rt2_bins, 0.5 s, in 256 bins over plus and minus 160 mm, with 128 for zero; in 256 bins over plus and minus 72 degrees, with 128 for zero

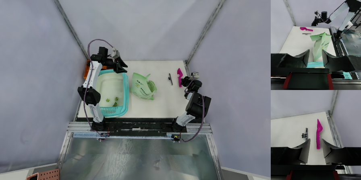R 422 -440 128, 98 -2 -20, -4 -99 -12, 44. L 380 92 340, -2 -98 -18, -100 1 7, 50. Camera -162 -7 970, 49 3 -87, 2 -100 -3

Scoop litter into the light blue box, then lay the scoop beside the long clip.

0 128 128 128 128 128 128 128 128 128 127 128 128 128 108
